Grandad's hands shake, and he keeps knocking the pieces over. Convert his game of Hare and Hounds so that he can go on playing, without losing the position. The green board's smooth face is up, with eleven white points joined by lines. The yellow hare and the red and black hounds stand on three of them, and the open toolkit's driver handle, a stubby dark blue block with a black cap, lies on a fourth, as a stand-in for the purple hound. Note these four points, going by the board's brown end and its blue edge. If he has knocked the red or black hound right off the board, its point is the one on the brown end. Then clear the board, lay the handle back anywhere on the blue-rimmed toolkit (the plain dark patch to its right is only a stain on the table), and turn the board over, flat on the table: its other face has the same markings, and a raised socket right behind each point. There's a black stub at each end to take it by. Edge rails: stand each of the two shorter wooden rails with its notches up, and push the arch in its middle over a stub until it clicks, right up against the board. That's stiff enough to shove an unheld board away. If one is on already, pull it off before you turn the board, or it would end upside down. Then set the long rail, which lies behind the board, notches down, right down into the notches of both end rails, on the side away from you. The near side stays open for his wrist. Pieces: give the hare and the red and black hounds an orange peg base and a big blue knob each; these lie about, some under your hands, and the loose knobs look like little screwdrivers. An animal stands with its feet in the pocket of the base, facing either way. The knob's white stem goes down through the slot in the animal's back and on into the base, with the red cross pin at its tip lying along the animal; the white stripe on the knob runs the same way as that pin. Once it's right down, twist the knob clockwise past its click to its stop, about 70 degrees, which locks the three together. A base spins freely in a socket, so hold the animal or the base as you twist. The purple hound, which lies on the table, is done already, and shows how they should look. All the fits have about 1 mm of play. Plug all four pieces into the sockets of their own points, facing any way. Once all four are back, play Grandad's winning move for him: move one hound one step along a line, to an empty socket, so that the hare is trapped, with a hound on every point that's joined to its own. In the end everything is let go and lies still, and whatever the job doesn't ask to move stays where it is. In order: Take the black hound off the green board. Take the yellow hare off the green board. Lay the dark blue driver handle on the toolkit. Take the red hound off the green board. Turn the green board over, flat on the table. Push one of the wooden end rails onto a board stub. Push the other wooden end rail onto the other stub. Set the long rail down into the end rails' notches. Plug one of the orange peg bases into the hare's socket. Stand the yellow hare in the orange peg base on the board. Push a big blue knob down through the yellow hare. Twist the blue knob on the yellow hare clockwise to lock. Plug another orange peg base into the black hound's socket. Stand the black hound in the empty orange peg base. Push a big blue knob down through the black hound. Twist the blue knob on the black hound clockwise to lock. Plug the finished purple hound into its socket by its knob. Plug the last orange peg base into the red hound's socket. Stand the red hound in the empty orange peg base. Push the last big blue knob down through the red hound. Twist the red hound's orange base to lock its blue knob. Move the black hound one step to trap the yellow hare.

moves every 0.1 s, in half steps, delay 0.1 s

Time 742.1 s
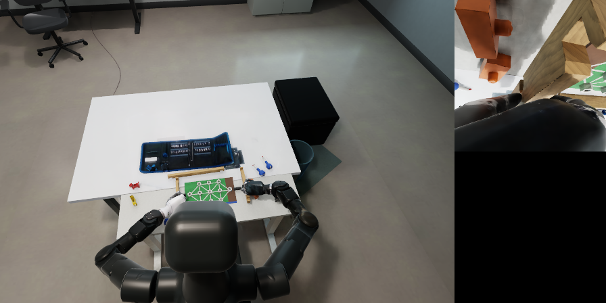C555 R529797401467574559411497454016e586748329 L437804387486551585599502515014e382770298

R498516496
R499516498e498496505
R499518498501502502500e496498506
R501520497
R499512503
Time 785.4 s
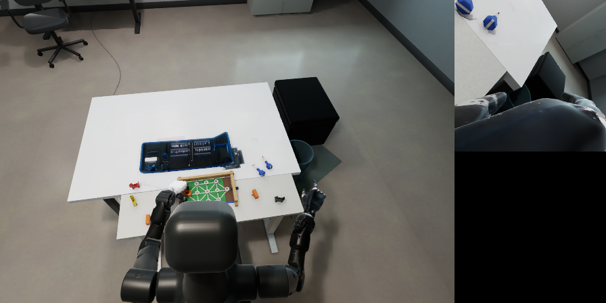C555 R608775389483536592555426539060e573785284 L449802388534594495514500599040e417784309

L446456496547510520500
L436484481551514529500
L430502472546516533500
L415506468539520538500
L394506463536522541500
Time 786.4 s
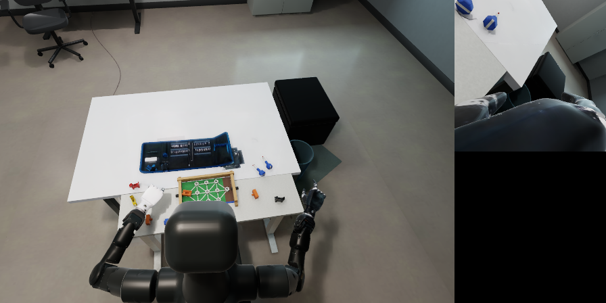C555 R608775389483536592555426539060e573785284 L412790380499584554564459565040e378771283

L357508463501524534500
L358514470496526523500e427384491
L358516476492526512500e442390517
L394528494491512510500
L439532514497500508500
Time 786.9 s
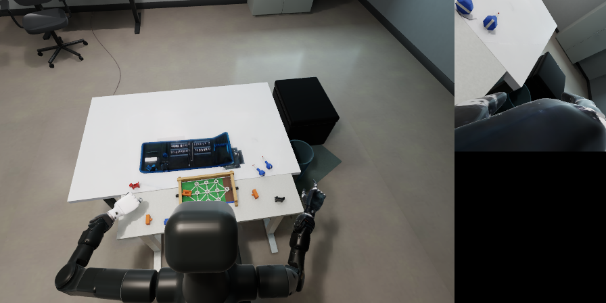C555 R608775389483536592555426539060e573785284 L382794372498584555584472546040e362750279

L488524513
L501512508e500496515
L502500504e497488508
L497496503
L494496502
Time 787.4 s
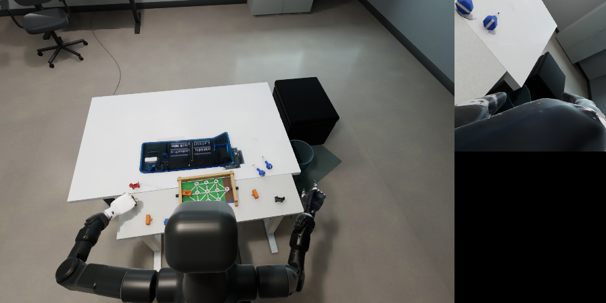C555 R608775389483536592555426539060e573785284 L379798374497584554585474546040e362748283

L496498502
hold
L499514507
L497528514
L501536517
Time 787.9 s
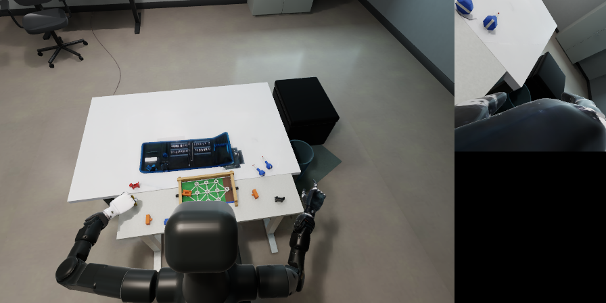C555 R608775389483536592555426539060e573785284 L377799375496584554585474547040e362748284

L505536517499502498500e508504536
L505526513e503492533
L502516510
L499504509
L500502504
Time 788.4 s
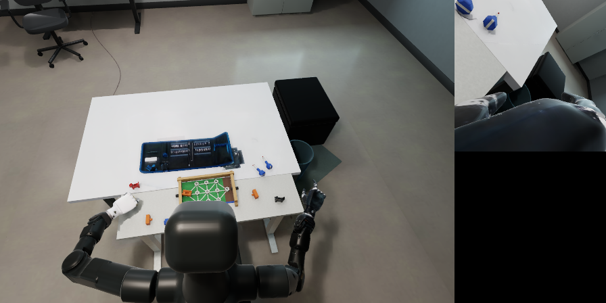C555 R608775389483536592555426539061e573785284 L378805377497584553585474546040e364749289

L503502501
L504502500
L504502500
L504502498
L502502499
hold
L500502500500502500466
L500502500500502500466
L500500500500500500488
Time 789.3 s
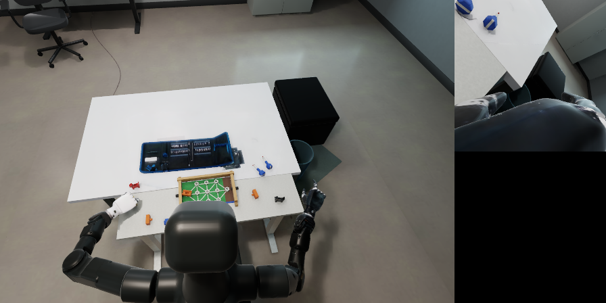C555 R608775389483536592555426539061e573785284 L378805378498584554585473546020e364749290

hold
hold
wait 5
L505474502501500502500
L512448502502502504500
L542442509511506526500
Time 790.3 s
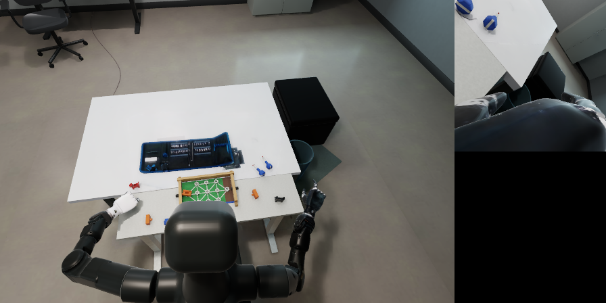C555 R608775389483536592555426539061e573785284 L379803378497584554585474545015e364749289

L573450513521508550500e482458494
L614460514524504542500e497490503
L628468512522498528500
L638470519525486509500
L644478519526480496500
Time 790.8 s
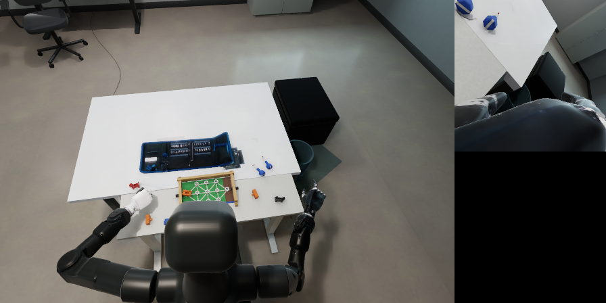C555 R608775389483536592555426539061e573785284 L397793382470569566589495546015e364747289

L649486516520472481500
L649488516515464472500
L650488518510456466500
L651488520504452462500e681628556
L632492517495452461500e691604554
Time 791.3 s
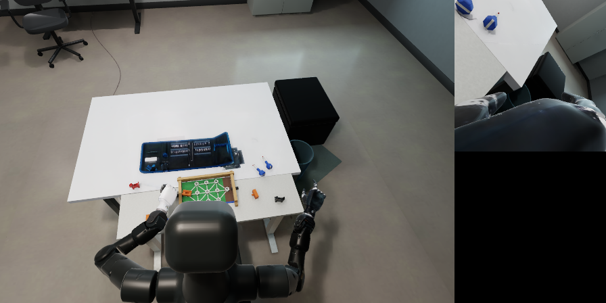C555 R608775389483536592555426539061e573785284 L426789386454564561565477572015e386771300

L609496514486448460500
L583500513477448466500
L575498515474450469500e677516551
L555512514483468479500e635514518
L545536505489486485500
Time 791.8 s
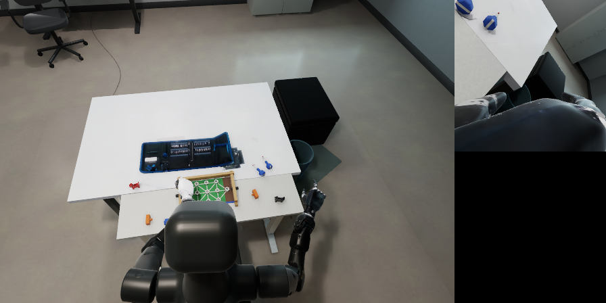C555 R608775389483536592555426539061e573785284 L445790389452583529521479595015e424785311

L519532499493496494500
L504514498e517506489
Le512504493
hold
hold
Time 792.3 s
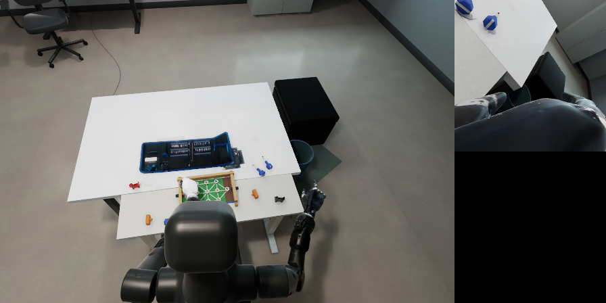C555 R608775389483536592555426539061e573785284 L448794390455586523516482597014e434786310

hold
hold
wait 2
L500506496
L500512494502498499500
L500514494e530514473
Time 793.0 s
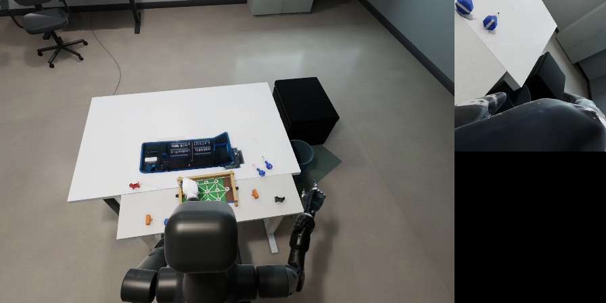C555 R608775389483536592555426539061e573785284 L448794389454586524516482597014e434786309

L500516496e536514472
L504522494
L503522497
L498512501
L500508500e517504489
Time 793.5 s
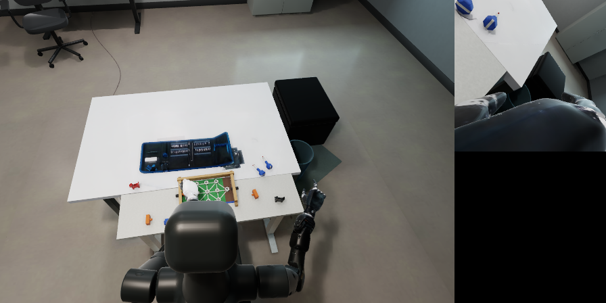C555 R608775389483536592555426539061e573785284 L449797389454586525516481597014e439788305

L499506498e518504491
L503504497
hold
hold
hold
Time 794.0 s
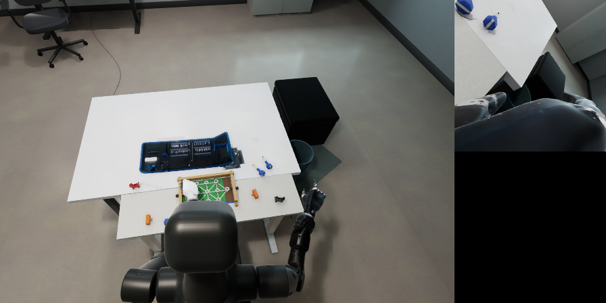C555 R608775389483536592555426539061e573785284 L448798389455586524515481597014e441789304

L500502500500498500524
L500502500500498500524
L500500500500500500514
hold
hold
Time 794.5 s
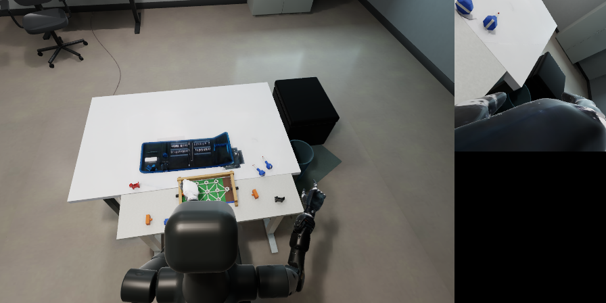C555 R608775389483536592555426539061e573785284 L449798389454586524515481597029e441789304

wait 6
R477510514495496509493 L508474494
R455520527490492517493 L515448489502500499500
R419528550486486525500 L498430486525506481500
R395532565484484530500 L479422485547512468500e475524443
R383534572481482532500e431508574 L430438471550510469500e439532419
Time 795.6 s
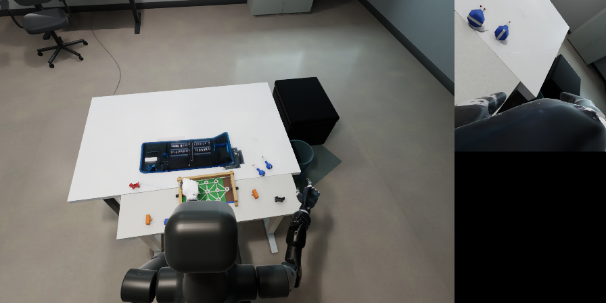C555 R599780394474541587560436548059e570785289 L450787388463586535517469593030e439789302

R381534573481482532500e423504581 L398456457542506476500
R380534575478482535500 L374464457536502487500
R381536575473482535500 L365470456529500497500
R394532569465480536500 L361484456525500503500
R406530565457480537500e463454604 L361492457523500504500
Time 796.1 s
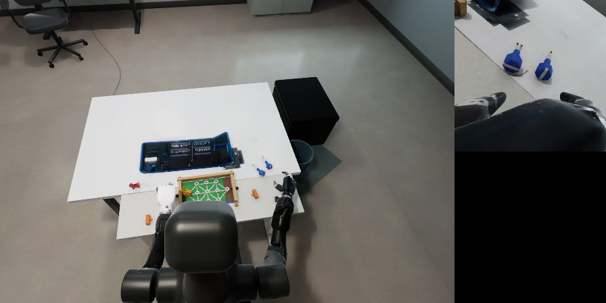C555 R572792409450549571566468568059e557784306 L427775380481573566515436575030e420793284

R434524555473488524500e454462584 L387508462513502501500
R449518549493496514500 L414516470506504500500e450486436
R466514527498496505500 L455514484e481494465
R486510508 L479510491
hold
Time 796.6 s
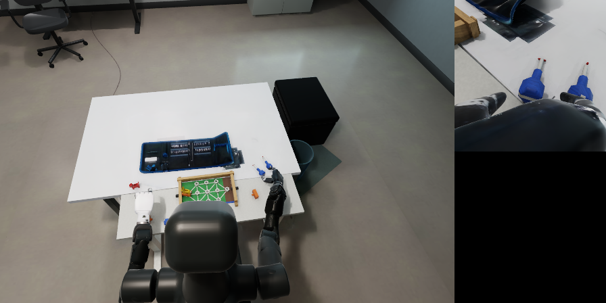C555 R559799419437552558563491577059e551778320 L407775374483565574516428568030e405791270

hold
L503498501
L503498503
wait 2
R492510507
R485524515
R481528517
R476528516e464492517
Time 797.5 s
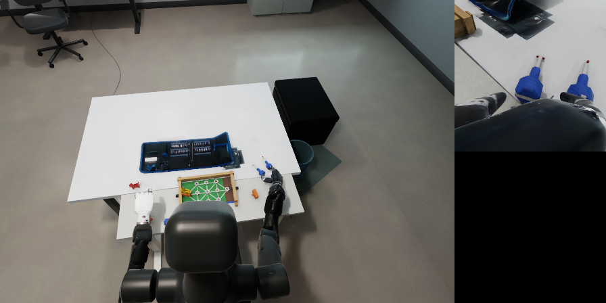C555 R558801420438553558563490577059e550777321 L407775374483566574516428568030e405791270

R482520514e463494515
R477512512
R483504507
R494502502
hold
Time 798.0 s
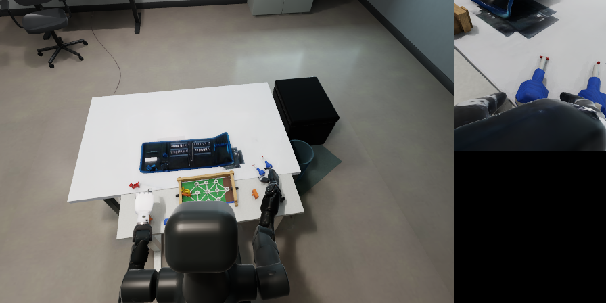C555 R555805423437552557562490578059e545776323 L407775374483566574516428568030e405791270

hold
R500498500502502499466
R500498500502502499466
R497502499500500500486
R500502500500500500494
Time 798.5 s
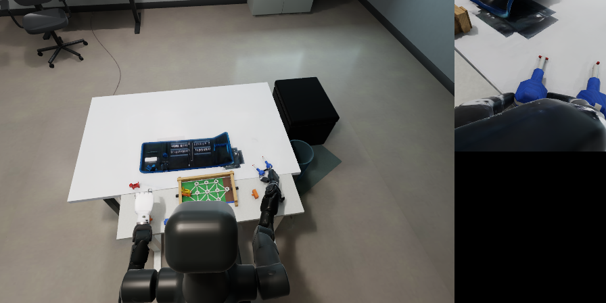C555 R555805423437552558563490577033e545776323 L407775374483566574516428568030e405791270

R502500499500500500494
R503498501500500500494
R500500500500500500504
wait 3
R495476498
R490450497502500499500
R459440489514482488500
R426444478525464477500e473526466
R409462468525452470500e480528461
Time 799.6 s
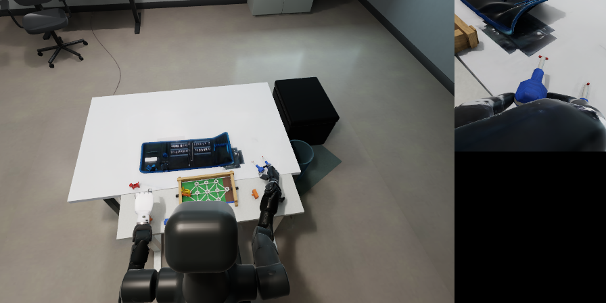C555 R551794423436552557556480580033e544777322 L407775374483566574516428568030e405791270

R408476464520450470500
R402472462518450469500
R400466461515450468500
R395462461515448468500
R393460462516448470500
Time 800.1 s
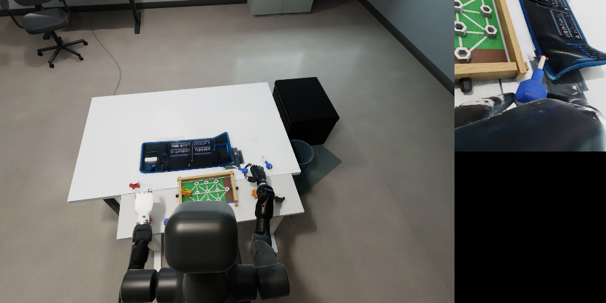C555 R526785414430561537509456589033e542781316 L407775374483566574516428568030e405791270

R394460463514450471500
R390460465514450471500
R388454468516450470500e523474536
R388450468518450469500e526464548
R395452470518450465500
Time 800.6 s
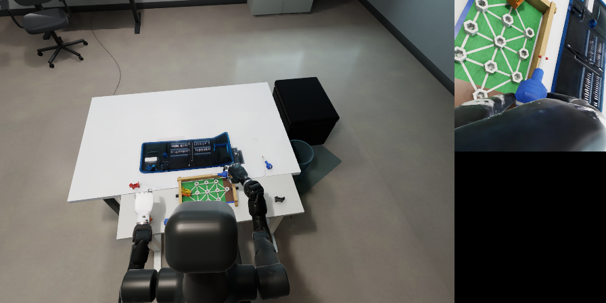C555 R499777404435575515460450577033e544778321 L407775374483566574516428568030e405791270

R395452472519450466500
R386450469519450466500
R381450469518452465500e490420580
R384450470520454459500e486404586
R400452478524456453500
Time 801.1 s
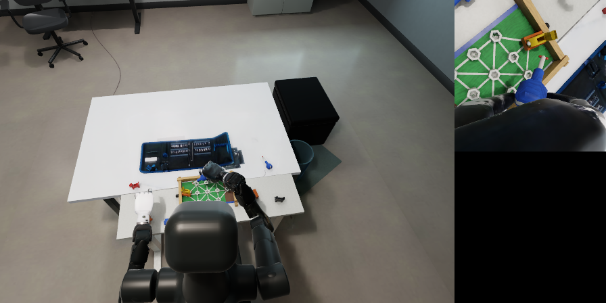C555 R472769395457590503420460544032e542765335 L407775374483566574516428568030e405791270

R423458486525462451500
R431464485526466448500
R440472486527470446500e453388554
R445474488529472445500e450382547
R455476495533478443500
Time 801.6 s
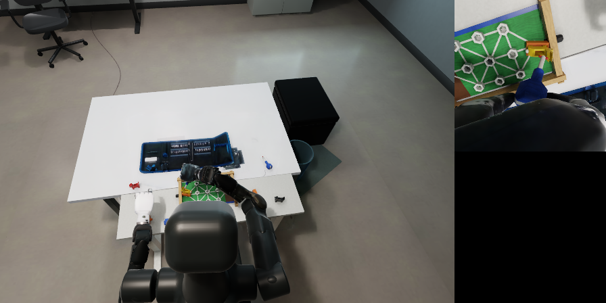C555 R456764390497599514401495512032e532744349 L407775374483566574516428568030e405791270

R455480495534480445500
R458502487522484463500
R469520487512490482500e468462502
R488520496506498493500e493474505
R504506505505502496500
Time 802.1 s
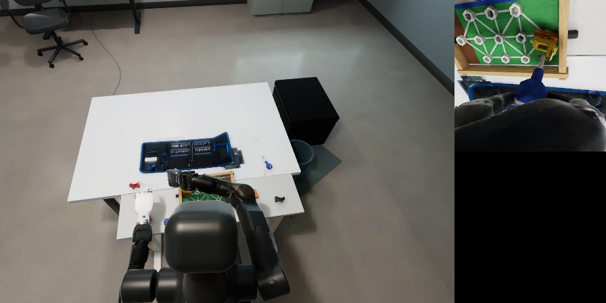C555 R448765388524591533403525501032e520729352 L407775374483566574516428568030e405791270

R502494506
R501496502
hold
hold
hold
hold
